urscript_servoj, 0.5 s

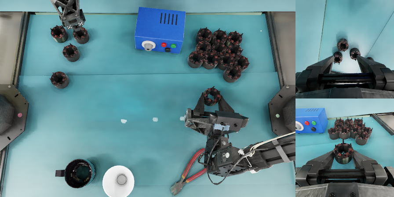R joints 25 29 35 125 -88 -22, 55 -185 49, 95 -10 -29, -11 -99 -2, 44. L joints 47 6 16 0 67 28, 275 213 122, 2 -2 -100, -94 -33 -1, 63. Camera -129 3 677, 28 0 -96, 0 -100 0
servoj([0.4427, 0.4994, 0.6025, 2.1808, -1.5281, -0.3761]) # right
rq_move(80) # right
servoj([0.8260, 0.1096, 0.2719, -0.0001, 1.1625, 0.4813]) # left
rq_move(5) # left

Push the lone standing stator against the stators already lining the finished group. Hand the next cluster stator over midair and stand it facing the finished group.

servoj([0.4210, 0.5828, 0.5898, 2.2400, -1.5180, -0.3302]) # right
rq_move(174) # right
servoj([0.8632, 0.1655, 0.3249, -0.0016, 1.0714, 0.5158]) # left
rq_move(2) # left
